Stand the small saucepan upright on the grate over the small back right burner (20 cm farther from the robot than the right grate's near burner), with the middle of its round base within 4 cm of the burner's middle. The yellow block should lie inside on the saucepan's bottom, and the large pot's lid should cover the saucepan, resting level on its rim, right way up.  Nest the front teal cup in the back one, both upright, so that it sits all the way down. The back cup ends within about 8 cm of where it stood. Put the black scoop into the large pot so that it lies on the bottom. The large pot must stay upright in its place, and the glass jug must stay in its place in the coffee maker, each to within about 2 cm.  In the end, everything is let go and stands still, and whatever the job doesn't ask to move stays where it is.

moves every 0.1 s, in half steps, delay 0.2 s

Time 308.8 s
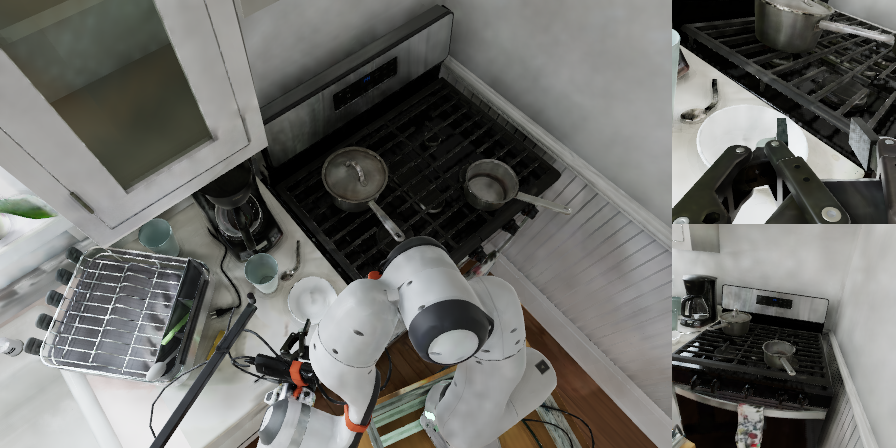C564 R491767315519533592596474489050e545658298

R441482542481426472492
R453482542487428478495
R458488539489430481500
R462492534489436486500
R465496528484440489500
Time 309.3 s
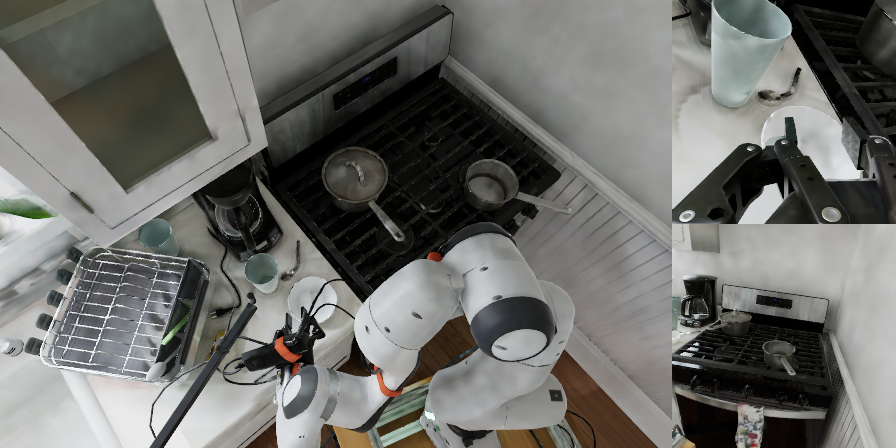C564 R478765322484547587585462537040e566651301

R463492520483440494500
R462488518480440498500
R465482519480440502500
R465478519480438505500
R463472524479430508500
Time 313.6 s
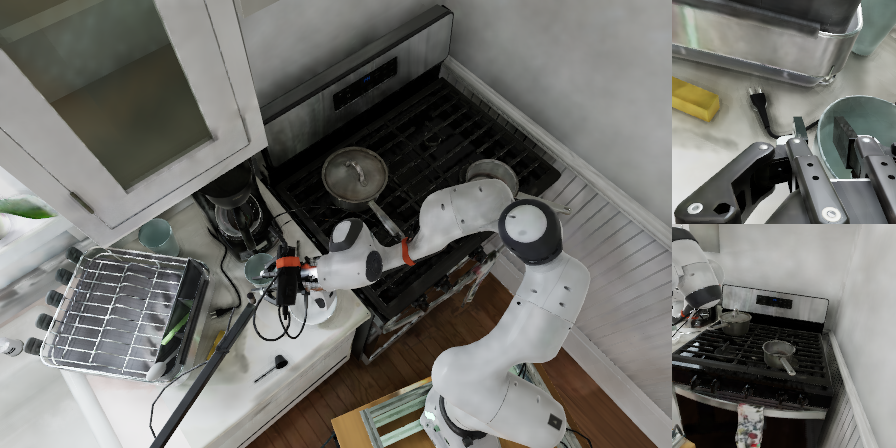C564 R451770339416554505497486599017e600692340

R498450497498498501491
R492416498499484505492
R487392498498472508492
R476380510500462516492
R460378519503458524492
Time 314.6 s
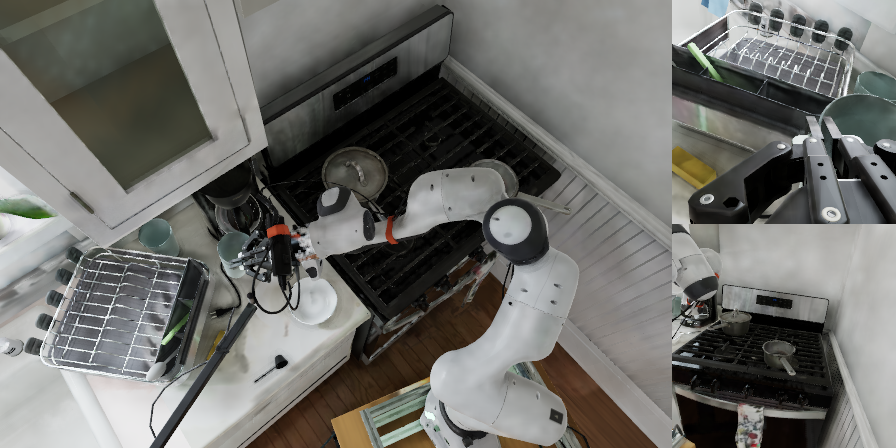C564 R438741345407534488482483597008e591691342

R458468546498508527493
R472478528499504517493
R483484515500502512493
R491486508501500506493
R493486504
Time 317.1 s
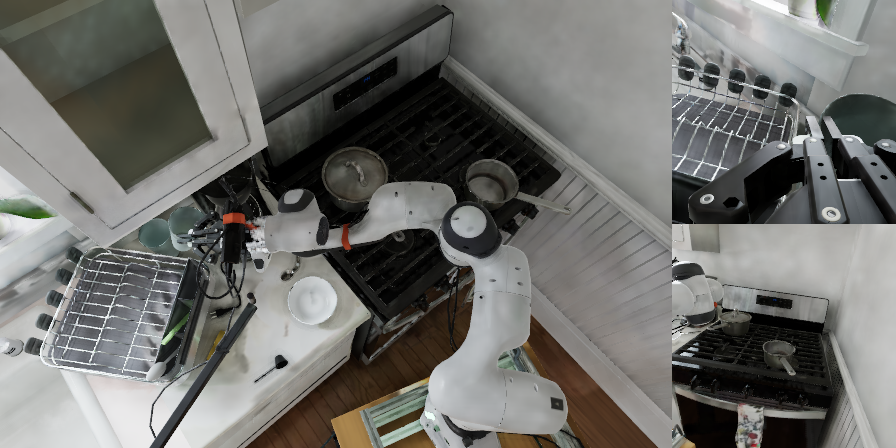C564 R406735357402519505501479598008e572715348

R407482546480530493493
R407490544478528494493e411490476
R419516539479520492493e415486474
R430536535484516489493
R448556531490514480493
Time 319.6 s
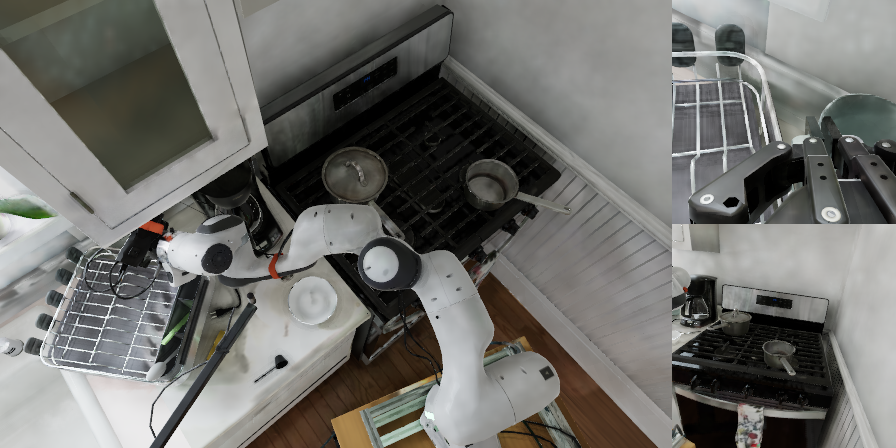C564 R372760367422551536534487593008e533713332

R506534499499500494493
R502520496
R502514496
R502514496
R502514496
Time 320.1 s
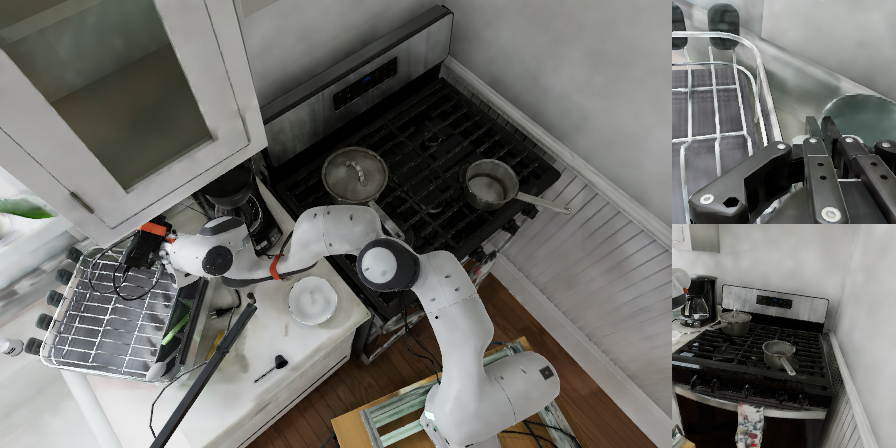C564 R373764368423553537535486593008e532713332

R502514496
R503512498
R502512499
R503512501
R503512501
R503512501
R503512501
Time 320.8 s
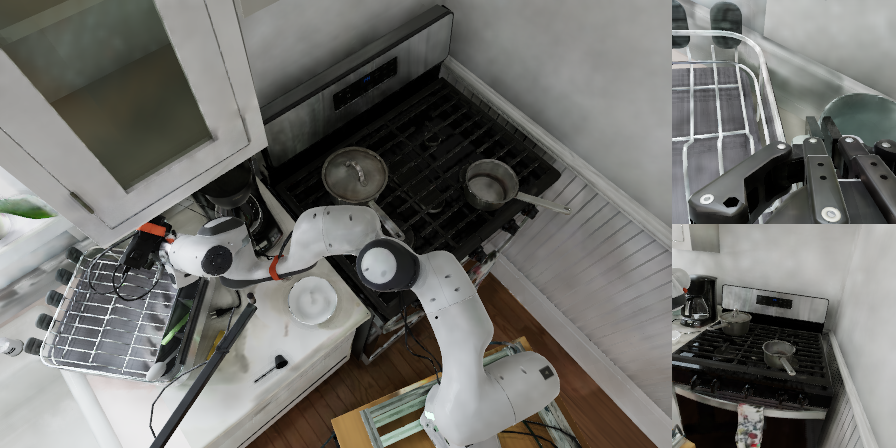C564 R373764367423553536534486593008e532713332

R503512501
R503512501
R504510502499502498517
R504510502499502498517
R514490496500500500516
R526470494500498500506
R546452487502494503500
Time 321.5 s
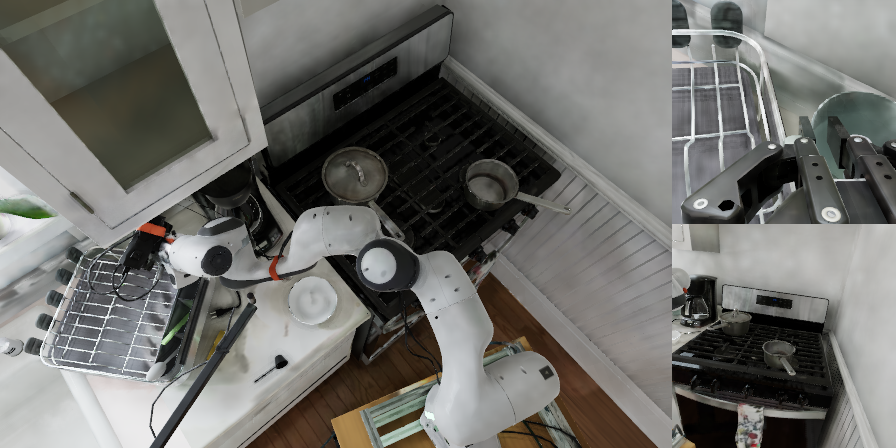C564 R373764367423553536534486593025e533713332

R563434481505488509500
R580424473507480516500
R590418467511474522500
R603424462510468524500e612438543
R611432455511466526500e616454543
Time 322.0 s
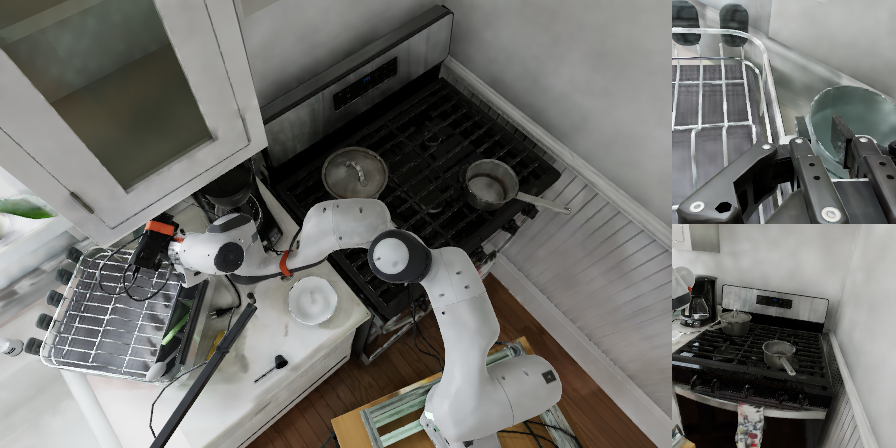C564 R380760365419549531528486595024e542710337

R622438451507464524500
R632442447505466520500
R637446449502468515500
R639450448500470512500
R637456449498474508500
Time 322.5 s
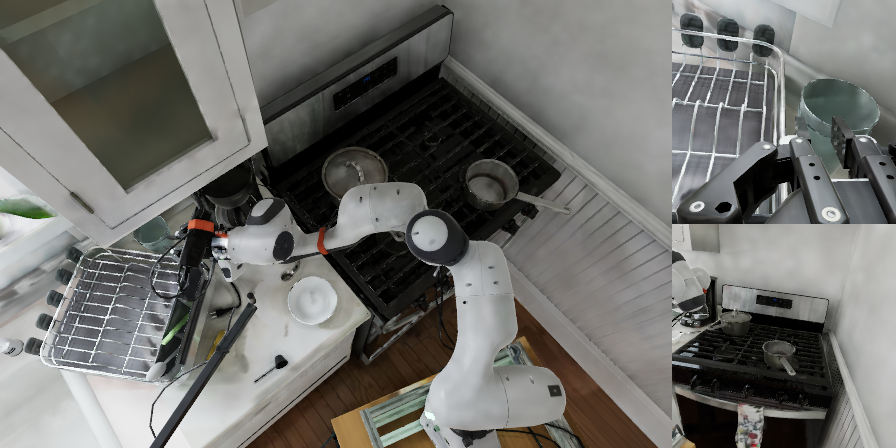C564 R400753361408537515511486598024e561707344

R634460451499476505500
R632464452499478503500
R633466453499480498500
R644468452501482495500
R651468449502484492500
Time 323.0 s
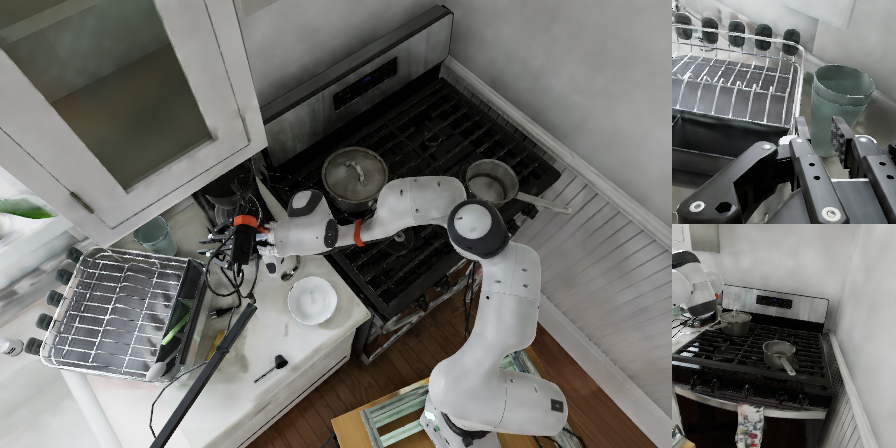C564 R423750356405532502499491600024e582705346

R665470441504492488500
R674476433507500484500
R661490427506514478500
R642508425502528473500
R607542434488542468500e609422417
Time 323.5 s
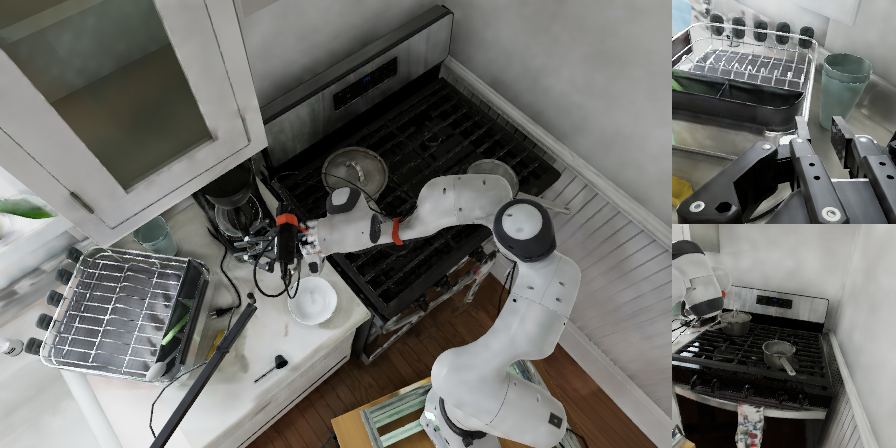C564 R448744351406533499497493600024e603697341

R582570442472552465500e577442433
R555594456457556467500
R537602469449558472500
R520598479442556476500
R505592485438556479500e464488514
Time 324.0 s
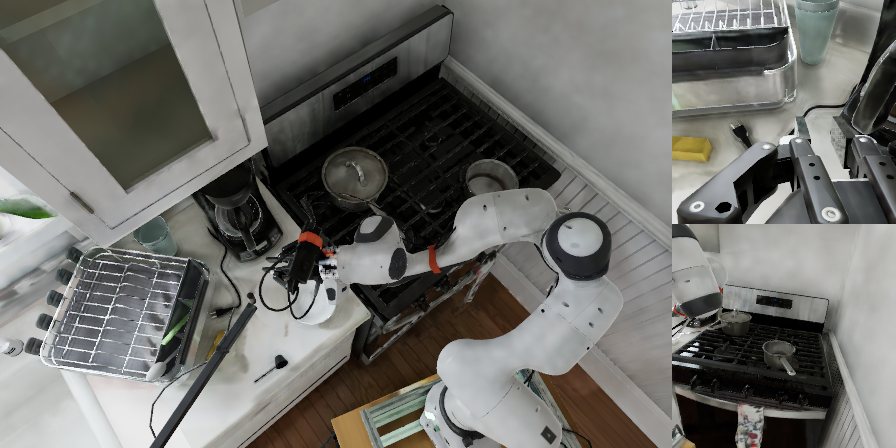C564 R462756345418553520530510595024e618691333

R490586483433552482505e444490524
R476582479430550481505
R461570477429546482507
R450560479427544483500
R437544472428542485512
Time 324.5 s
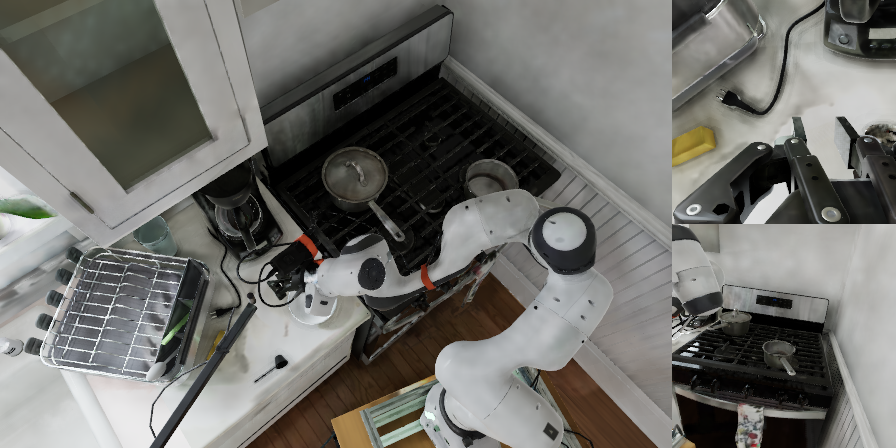C564 R462776341436575516563540567029e611693337

R428534466428540485509
R419520453427542483506
R412510443429546482500e409540531
R408498436432548480500e403530525
R408490431438548479500
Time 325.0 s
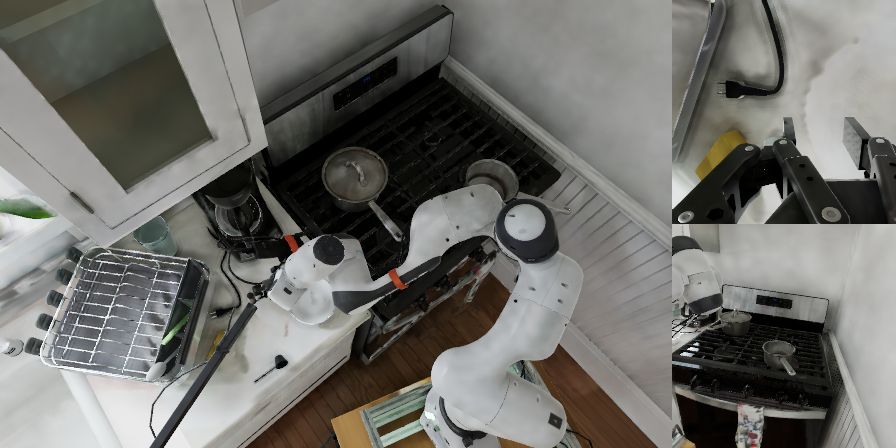C564 R452785332450586491583551522041e595698343

R415482439449544477500
R421476445456542477500
R429470456464538479500
R435466462471534482500
R448466475478528487500
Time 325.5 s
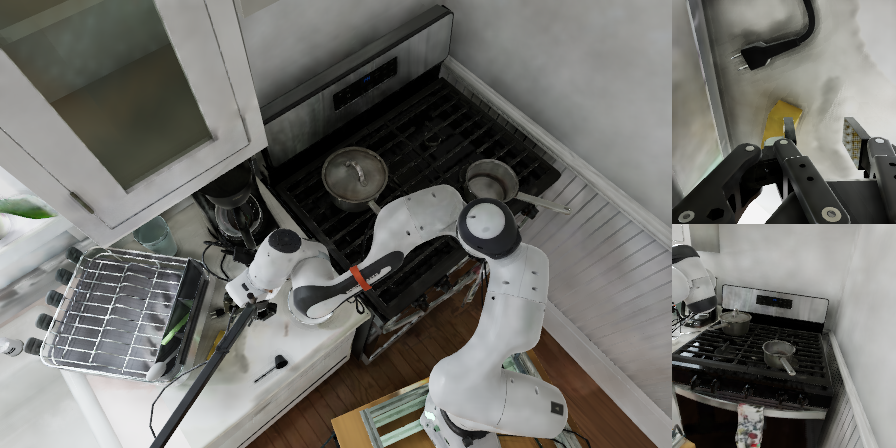C564 R438786316460587470592536482041e579702346

R457466486486522492500
R470470501493516497500
R478472511500510500500
R486474515504506502500
R486474515504504502500
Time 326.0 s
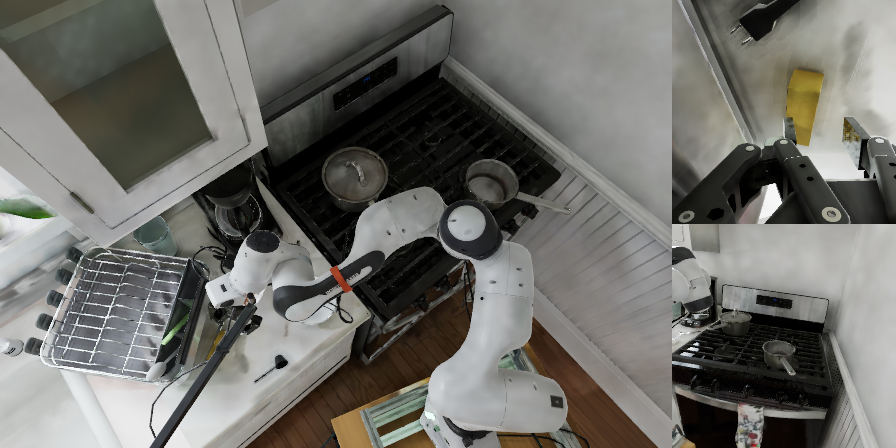C564 R433784310463585463591525468041e572704346

R488474514505504504500
R486474515505504504500
R489476513505504504500
R494486510
R501494509
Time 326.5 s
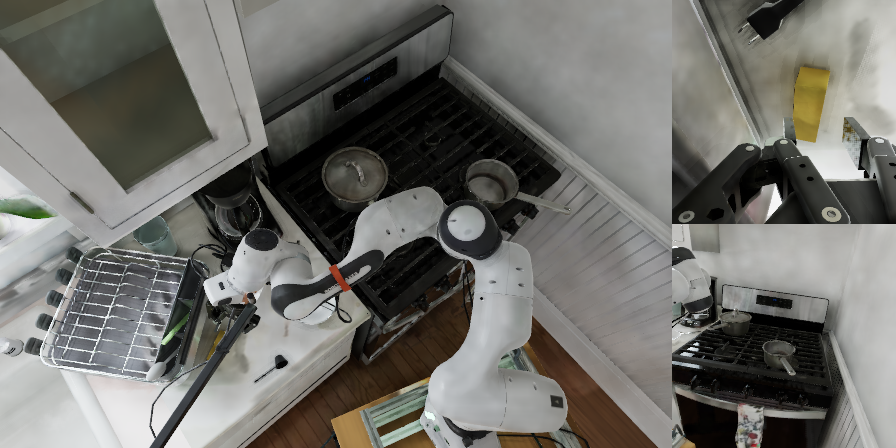C564 R431782311462585464590526466041e572704346

R504502507
R506502506
R505502504
R504502500
R503502498
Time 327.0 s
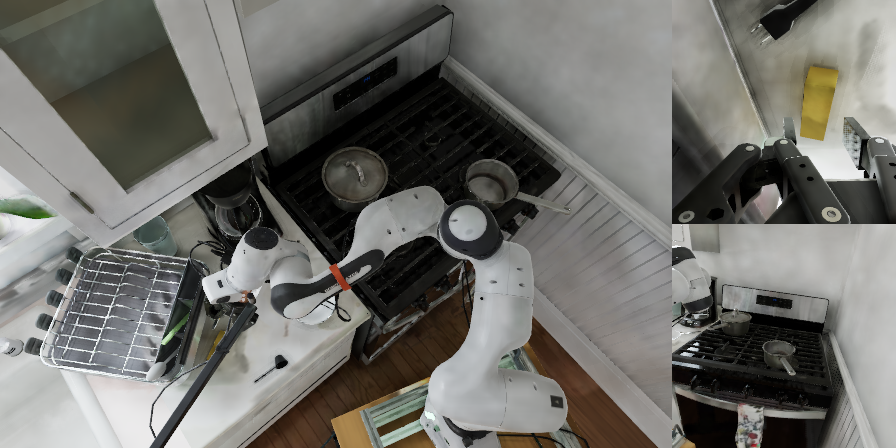C564 R431781313461585465590528466041e572704346

R502502496
R502502496
R503502498
hold
hold
hold
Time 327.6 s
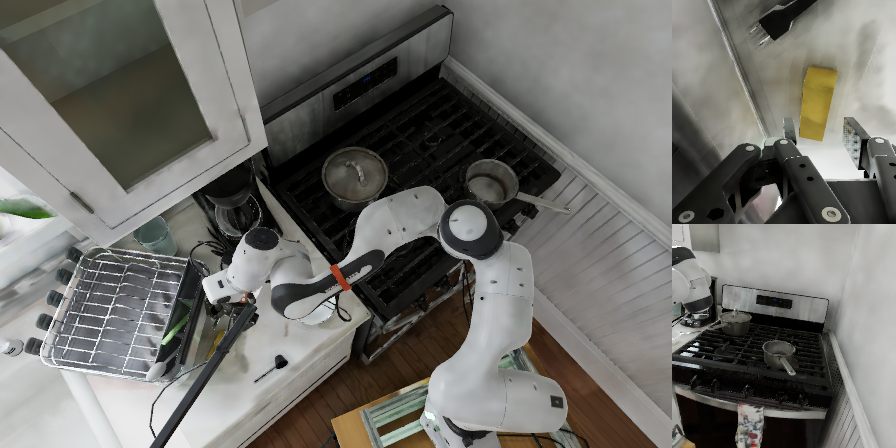C564 R431781312461585465590527466041e572704346

hold
R495518496
R488536488
R482556481
R472566472
R466564471
R463560473
R464544482
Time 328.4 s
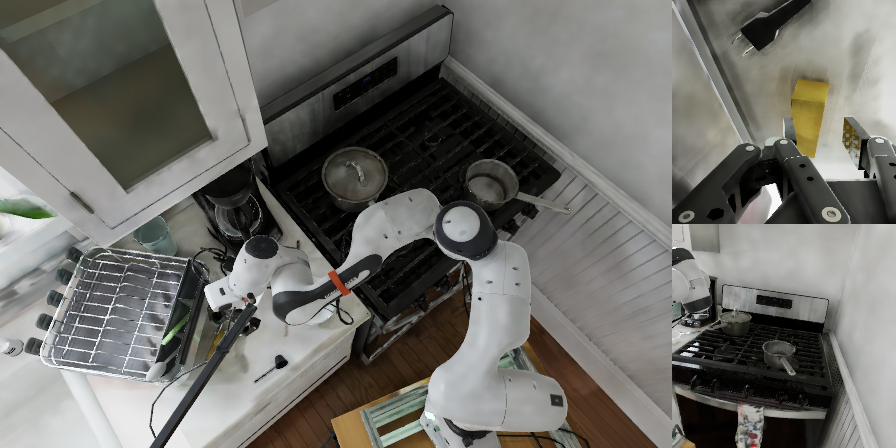C564 R431790309463587467591526467041e569705346

R464534487
R467520492
R471514494495502503500
R474512495495500503500
R475512494
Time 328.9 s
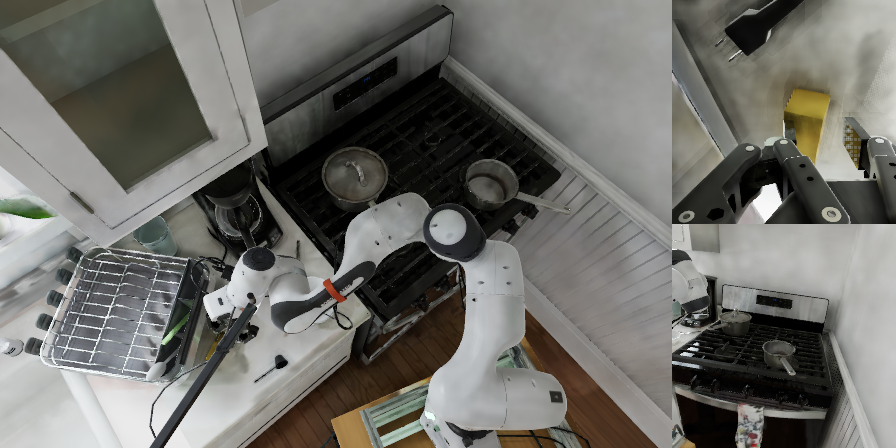C564 R429795308463587468591527467041e565706346

R477512493495500503460
R479514492495500503460
R482512492495500503463
R488514491497500502473
R510496497497498499482
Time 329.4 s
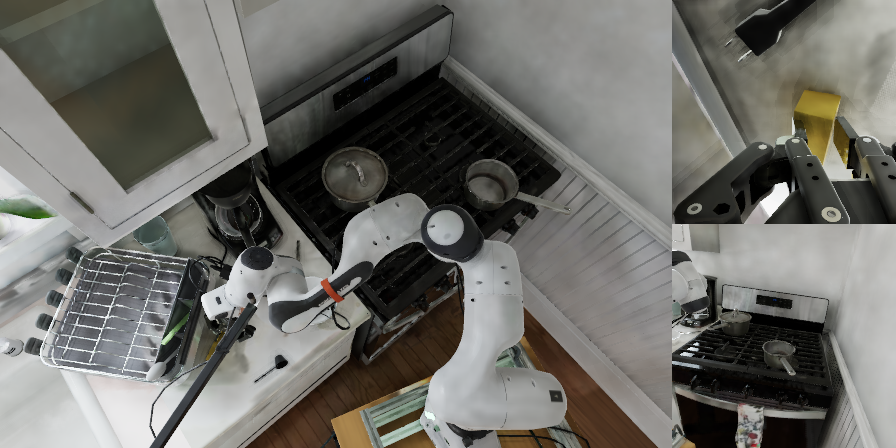C564 R427794308461586467590528466018e564707346

R526480505499498498490
R554468521500502496500
R579452535e582450500
R604442543501506497500
R623438546502506496500
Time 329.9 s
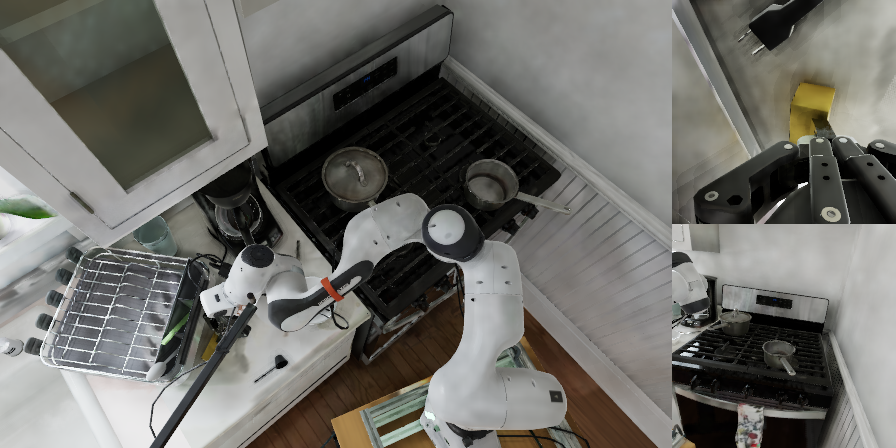C564 R428791310459585467589528464000e569706346

R645438548506506494500
R662440550506506494500
R680442556508508493500
R693444558508508493500e683414433
R701448560507508491500e687420414
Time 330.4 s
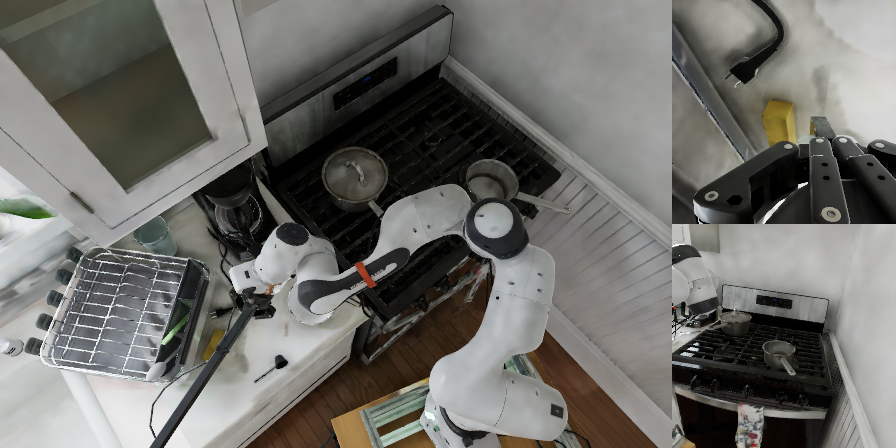C564 R448781323456584470585529456000e592700344

R703452559507508491500
R699452561508508490500
R692452560507508491500
R684450563504508491500
R676448565504506491500
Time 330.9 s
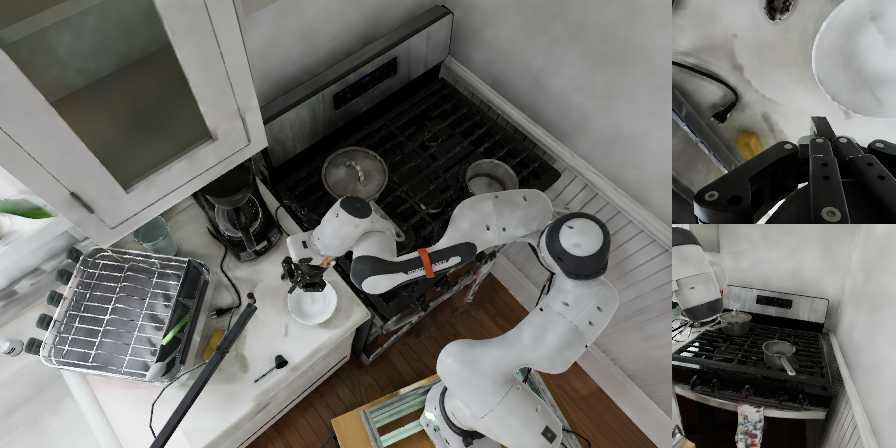C564 R481771340454586478581529449000e623693330

R666442568503504493500
R659438571501504495500
R652434575500502496500e566496405
R645430583498502497500e548496420
R643430592497500495500
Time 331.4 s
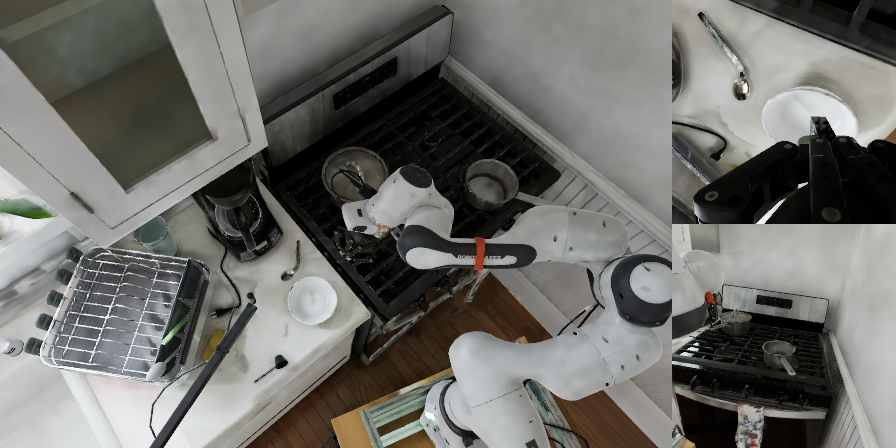C564 R513762358458589484577527442000e643691310

R641430595499500494500
R642440597499500494500
R645448595499502494500
R652462591499502494500
R655470589499504494500
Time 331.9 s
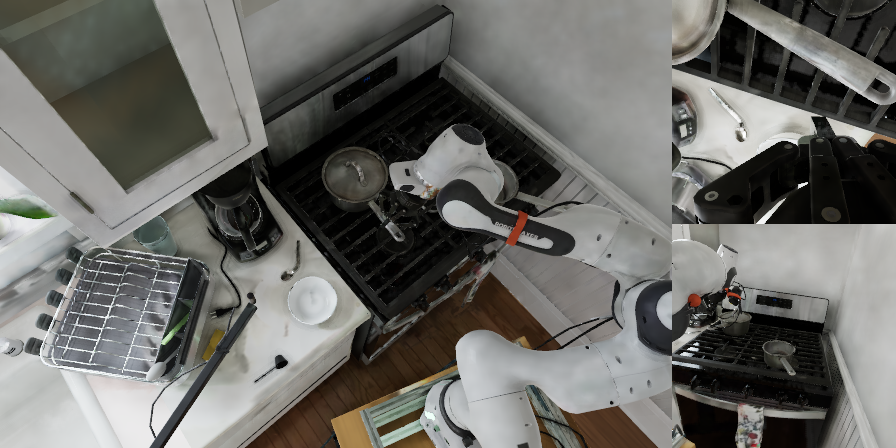C564 R540752379460591488574524438000e649691300

R661484586499504494500
R663496587499506494500
R667506585499506494500e491480496
R670514585501506490500e488478503
R673518583502506487500
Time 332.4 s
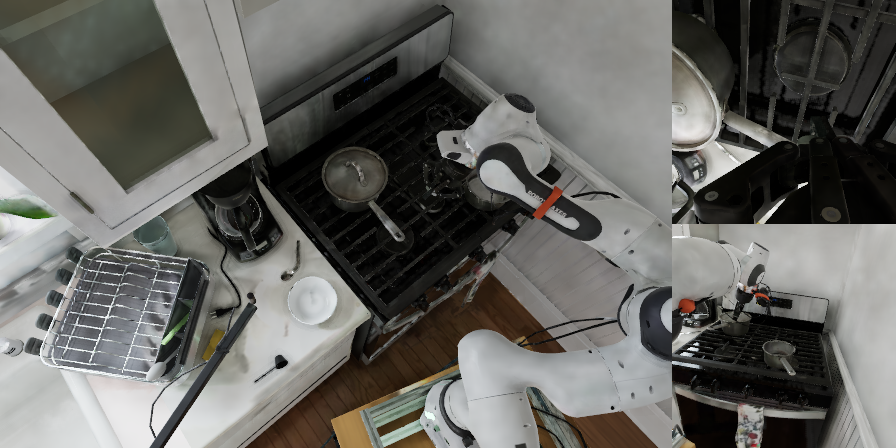C564 R570751398461592491569523432000e650692298

R675520582501506486500
R670522578501506486500
R664522577502506487500
R641520565502504487500
R622514556500502488500e477486535
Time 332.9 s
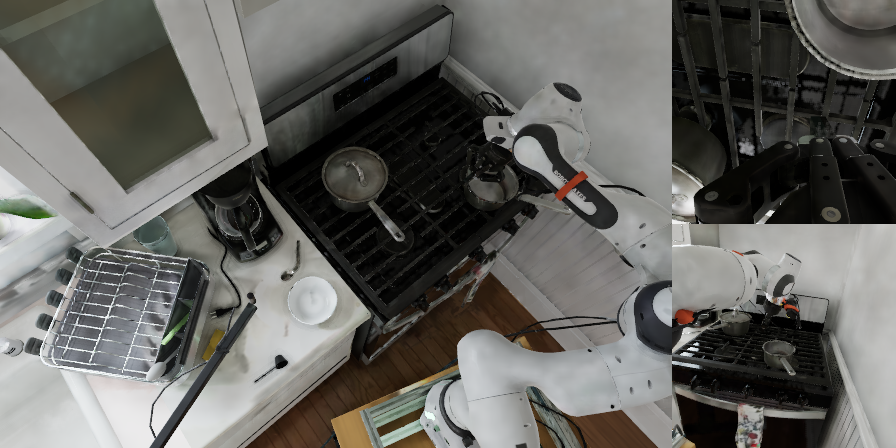C564 R602758415465594497563521426000e650694300

R587506537499500491500e478484529
R564500525498498492500
R538490510499496494500
R523484500499494494500
R516482493497492495500
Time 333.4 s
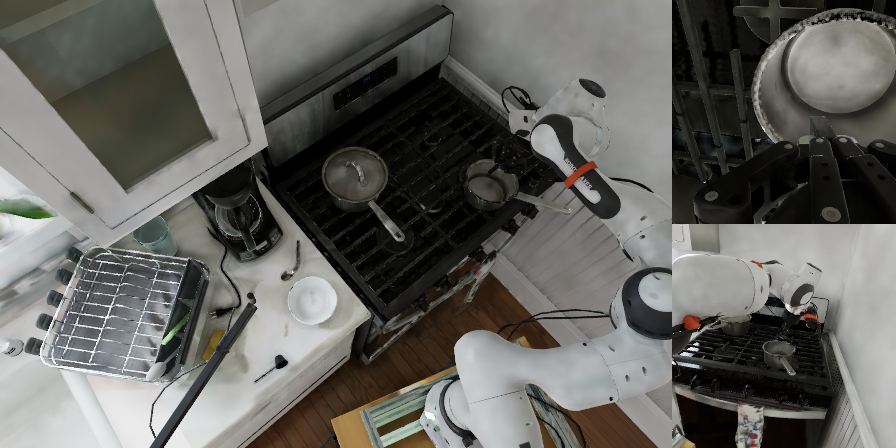C564 R618763424467594500560521423000e649696304

R513484487497492495500
R513484487497492495500
R511486487497492495500
R509486488497494495500
R504488491
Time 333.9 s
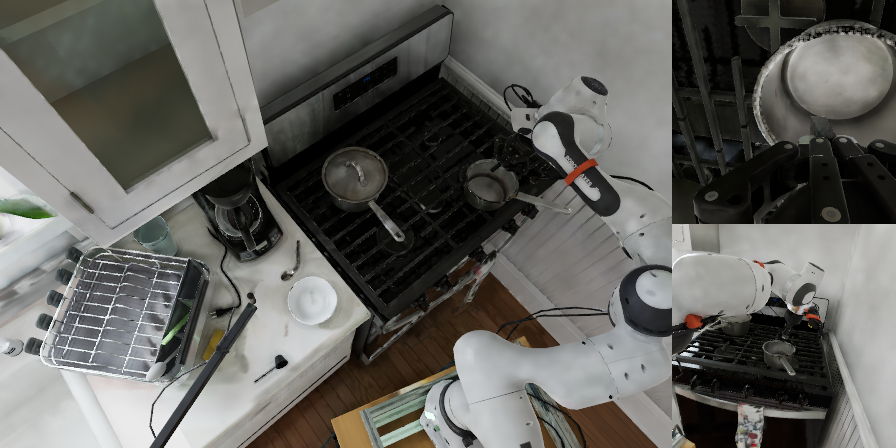C564 R619762424468595499561520424000e648695305

R500494493
R498498497
hold
R497504499
R498504501
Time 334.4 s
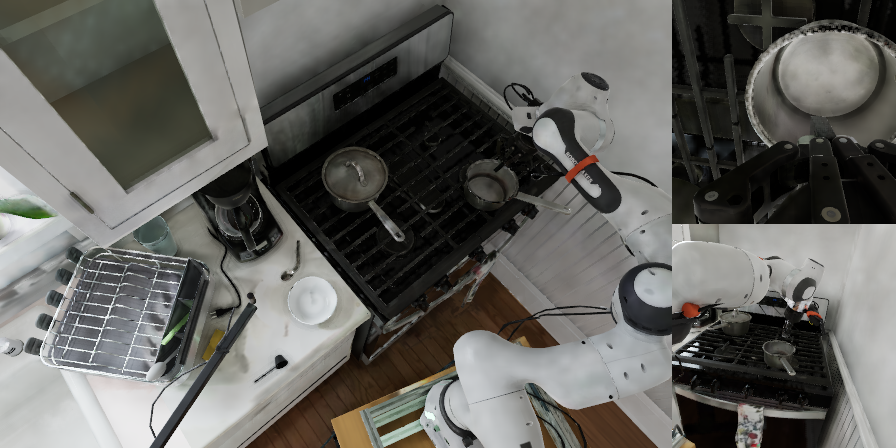C564 R620760423471596498563517424000e647692305

hold
R497500502
R497500502
R497500502
R497500502
R497500502
R474494495507502503500
R448490487513504502500
R401480471523508503500
R365474450530512503500
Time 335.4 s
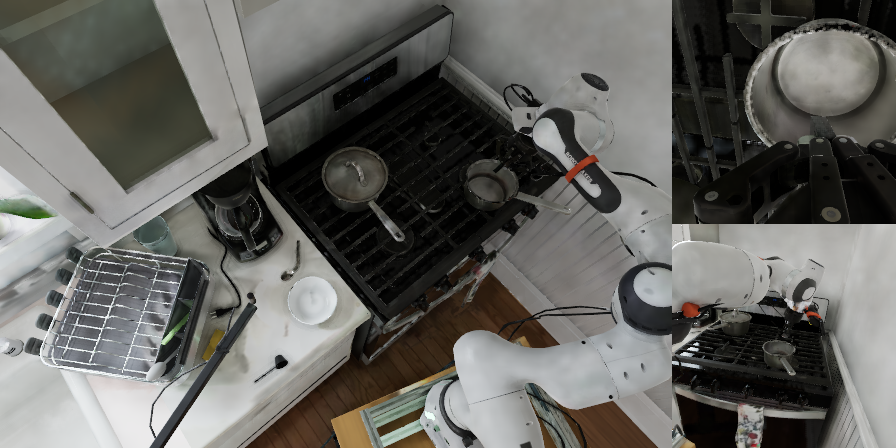C564 R618760423470595499563519425000e648692303

R341472429535516500500
R331474416537518499500e516446383
R324478407537520499500e503436391
R325484402536520497500
R327488398531522498514
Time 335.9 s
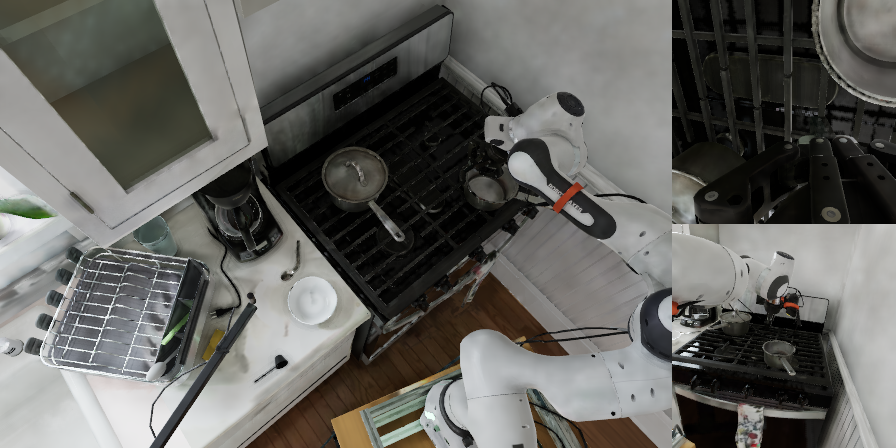C564 R589754417465592520556538426000e651688292

R329490397530522499505
R331494396527522502506
R334498397524520505500
R338506396520520507508
R344510398517520509505
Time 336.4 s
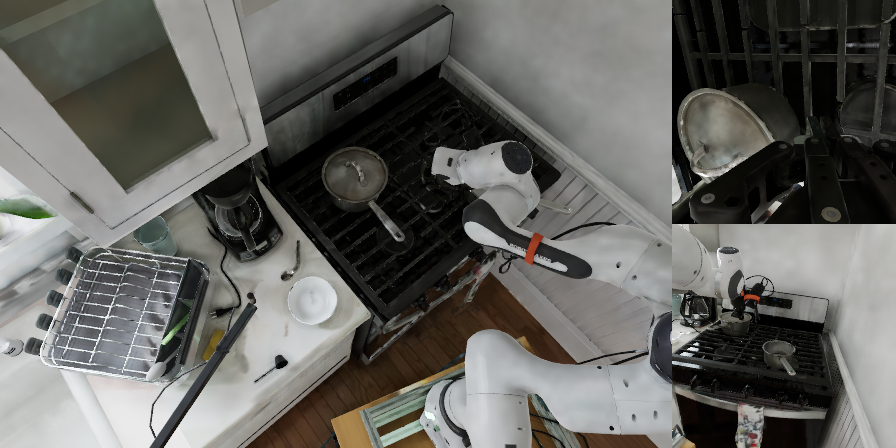C564 R555751402465585540546552429009e646677284

R352516400513520511508
R356522402509518511505
R360530402504516514510
R361534404501514518506
R363540400496514521512e391438539
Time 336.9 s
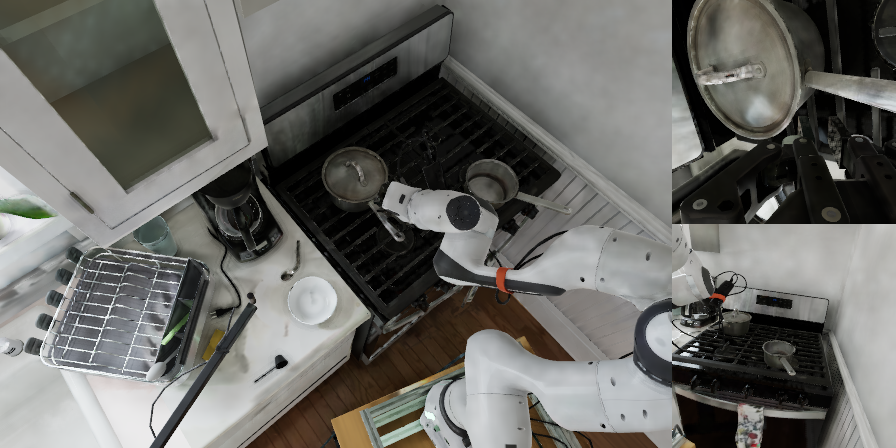C564 R527752385463578550534561429021e633663286

R366544396494512525507e417466552
R363550388487512529515
R363556384483510534509
R366564380477512539518
R365564378474512543511
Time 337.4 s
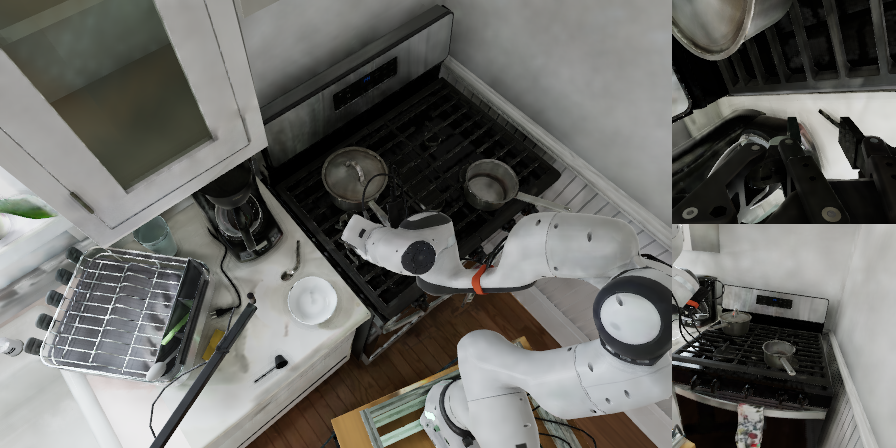C564 R502760367457575550519562424043e618658298

R359560372472512547519
R356556367469512549510
R350552361468512547518
R348548358467514546509
R345540357466514541516
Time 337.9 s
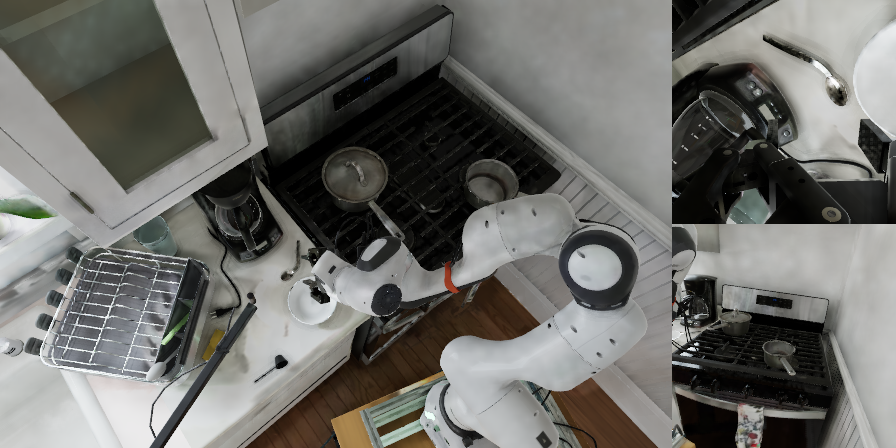C564 R478774347445571545500553415064e609670321

R344534355467516538507
R342526356466518532516
R342522356468520528509
R344512360468522521507
R348506362470522516500
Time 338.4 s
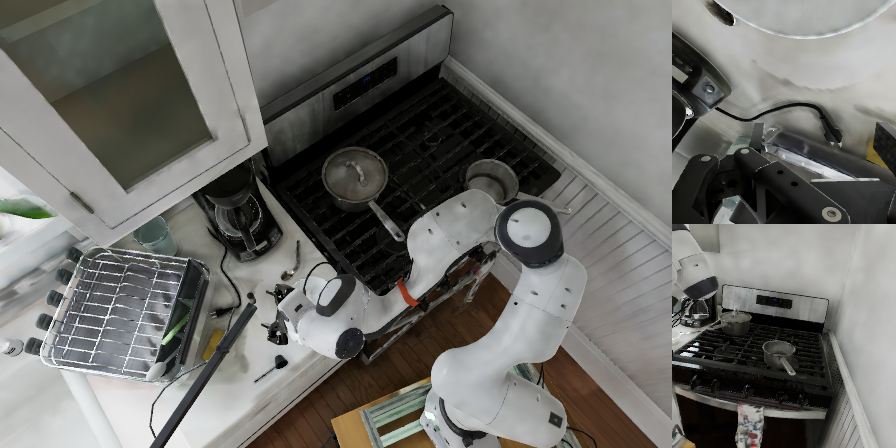C564 R452783323439568540482537409089e589689340

R367500379471522510500e338550498
R385494396473520505500e358534484
R416492425479518503500
R439488448483514503500
R465490469489510504500
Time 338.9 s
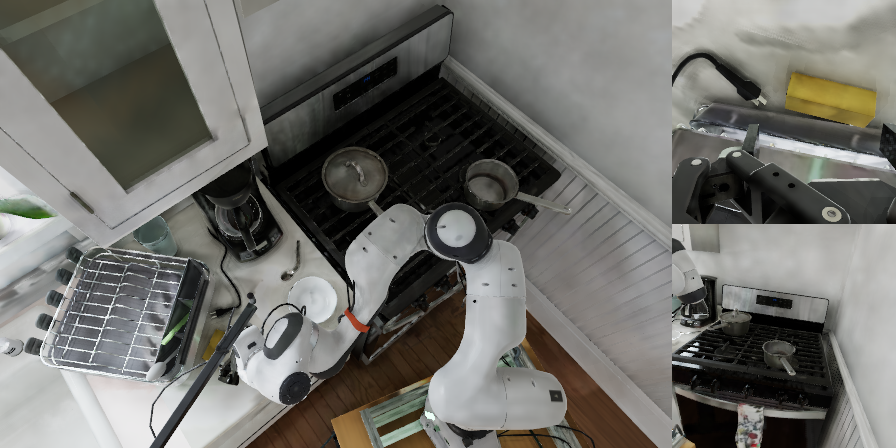C564 R428784302441572538470524408089e561698342

R484490481491506505500
R495492487491504505500
R499492487491504505500
R500492484494502506500
R501492483494502506500
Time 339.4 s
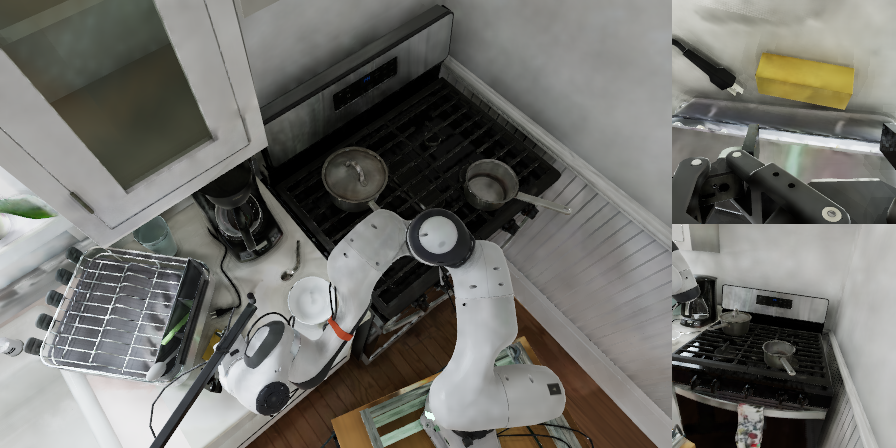C564 R424784300443573538467523408089e554699340

R500490484494502506500
R501490486496500505500
R501492490
R504494495
R504496500
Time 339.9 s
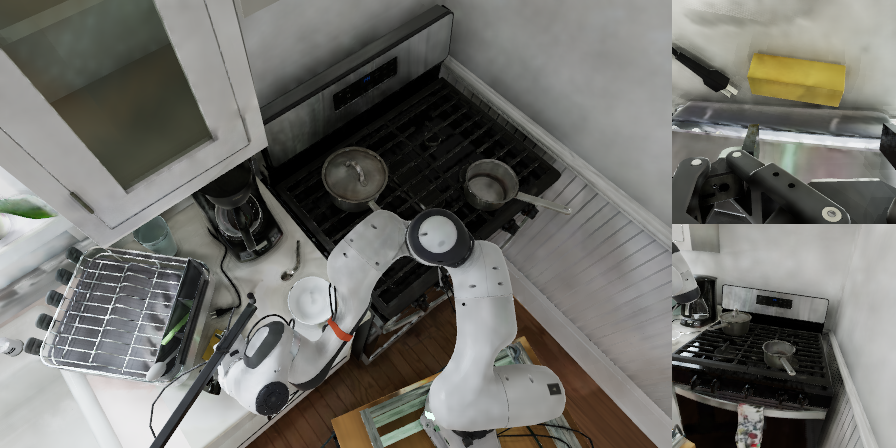C564 R423783298443573537465519408089e554700341

R502496503
R502498503
hold
hold
hold
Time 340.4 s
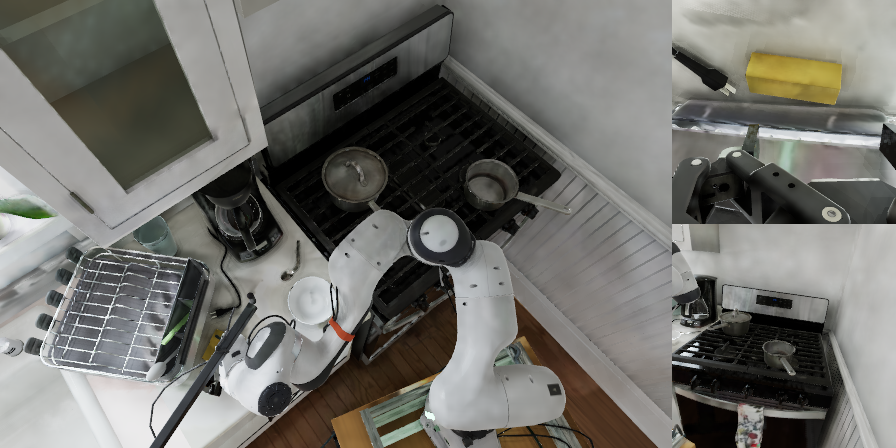C564 R424783298442573537466519408089e555700341

hold
R497516514
R492532526
R490550538
R487564545
R481568546
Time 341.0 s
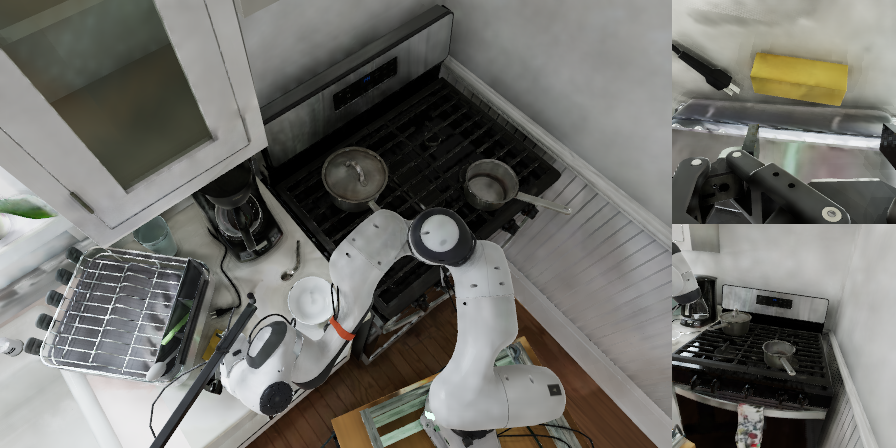C564 R424785300442572538465520408089e555702342

R478568546496496500500
R480556533488496503500
R482544520480496505500e512534512
R486534511475496508500e520538514
R488528507471496510500
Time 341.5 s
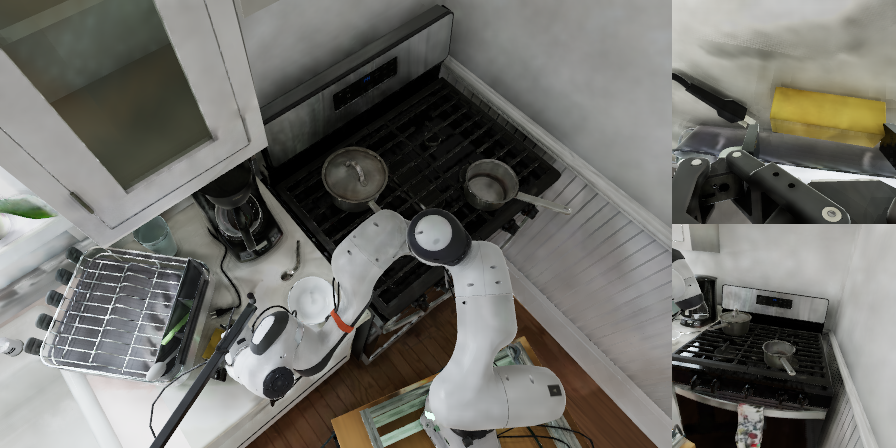C564 R423794307441572535465516408089e557707344

R489522504475498508500
R490520503478498506500
R490516499486498504500
R489514497492498502500
R490512499
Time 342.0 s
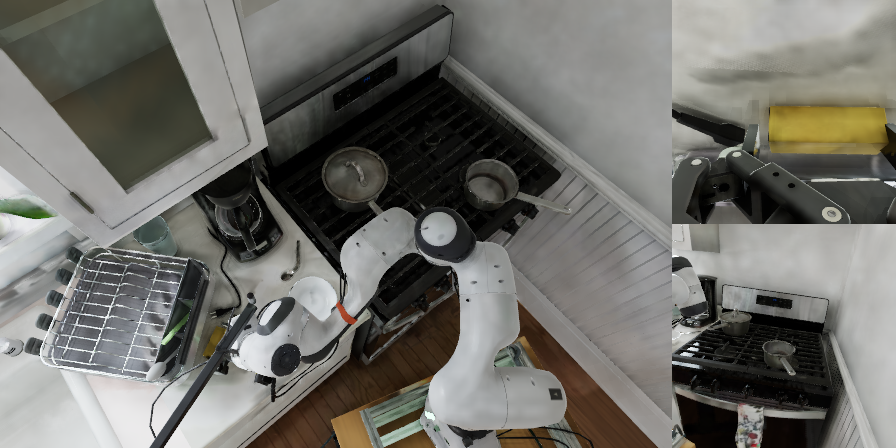C564 R423797308437574525465502406089e561712346

R488510500
R489510502498498501460
R490510503500498500460
R491508501500498500460
R495508499500500500460
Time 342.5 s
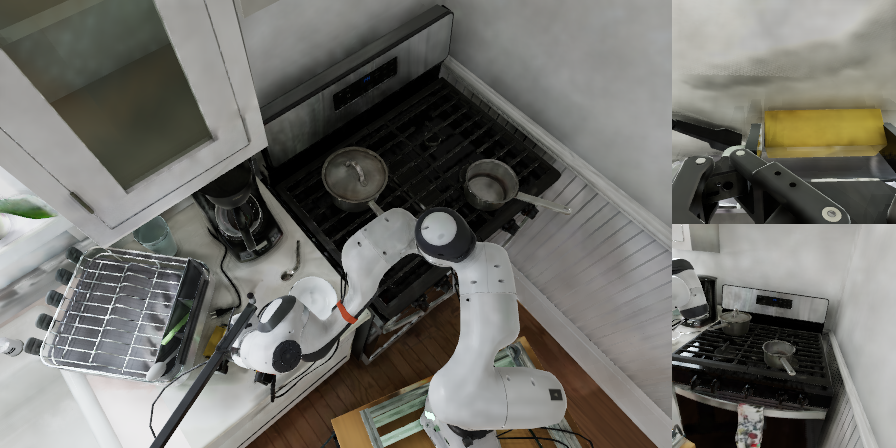C564 R422797308436573523466500406076e562713346

R497508499501500497460
R499506498501500497460
R502504499499500498460
R504504500
R504502500
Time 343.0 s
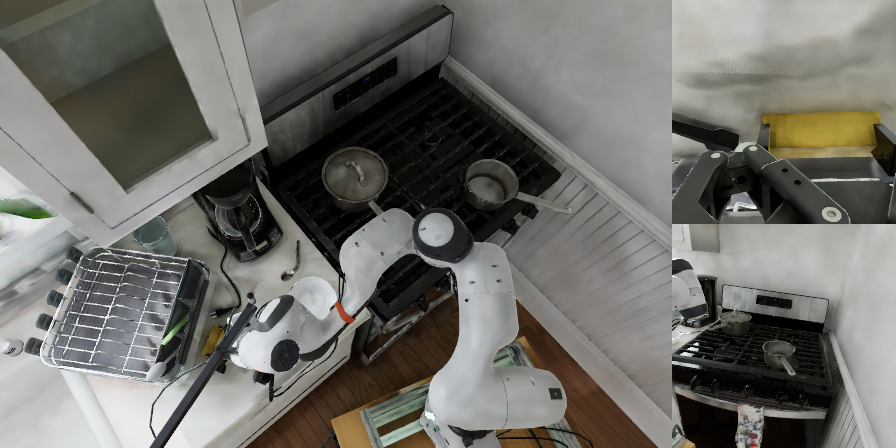C564 R421798308436573523466500406073e561713346

R504502500
R504502500
R504502500
R504502500
R504502500
R504502500
R520482502
R537462504501498497490
R571442521501496497490
R599426537505492497490
R620416557507488496490
R632416566509488495490
